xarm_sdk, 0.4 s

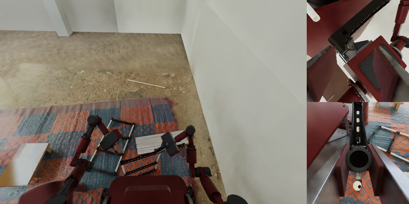R 404 -76 437, -25 78 -57, 95 31 0, 19. L 374 199 492, -72 -61 -34, 29 -70 65, 41. Camera -50 1 1460, 68 -4 -73, -3 -100 3
right.set_servo_cartesian([403.6, -76.1, 437.2, 179.9, -55.1, 108.2])
right.set_gripper_position(176)
left.set_servo_cartesian([374.5, 199.1, 491.7, 117.5, 43.1, -30.1])
left.set_gripper_position(381)

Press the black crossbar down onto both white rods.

right.set_servo_cartesian([403.6, -76.1, 437.1, 179.9, -55.1, 108.1])
right.set_gripper_position(0)
left.set_servo_cartesian([353.3, 208.5, 507.9, 157.7, 53.8, 12.9])
left.set_gripper_position(383)
